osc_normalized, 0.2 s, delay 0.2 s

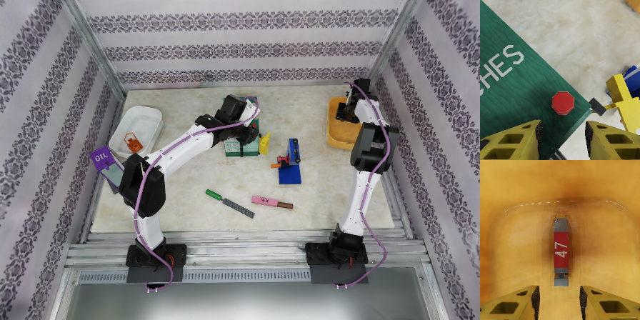R 555 -436 45, 45 -11 -89, -25 -97 -1, 29. L 394 -22 185, 48 -48 -73, -69 -72 2, 32. Camera -162 3 957, 49 1 -87, -1 -100 -2

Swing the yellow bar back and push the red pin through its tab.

[-0.044, 0.006, 0.151, -0.005, -0.036, 0.003, 0.17, -0.005, 0.003, -0.001, -0.003, 0.005, 0.001, 0.30]
